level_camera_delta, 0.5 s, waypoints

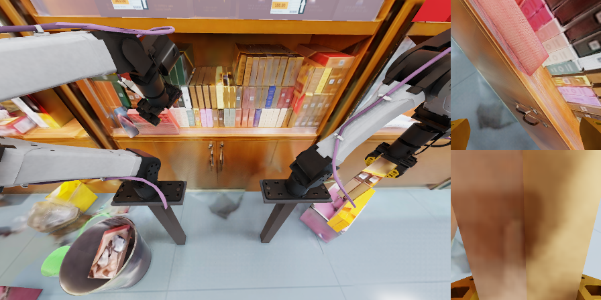R 589 431 357, -3 100 -2, 50 0 -86, 50. L -199 244 451, -16 78 61, 53 -46 71, 79. Camera 928, 1 69 73, 100 -1 0

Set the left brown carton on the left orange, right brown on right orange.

R546575479502492497458 L473492519490481477501
